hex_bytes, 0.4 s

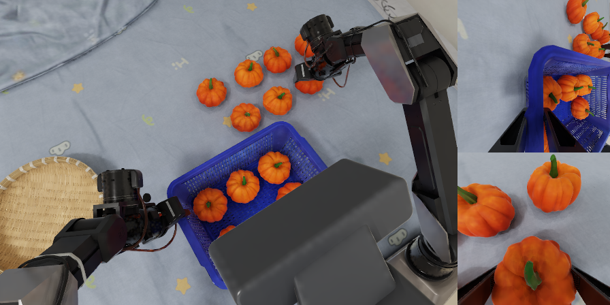R 232 722 513, -5 95 31, 99 1 15, 75. L -102 657 110, 47 84 27, 72 -54 43, 17. Camera 747, 0 93 37, 100 0 0

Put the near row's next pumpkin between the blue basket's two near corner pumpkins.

8A88045EB7FE7F8800A39800800800800800800FFF
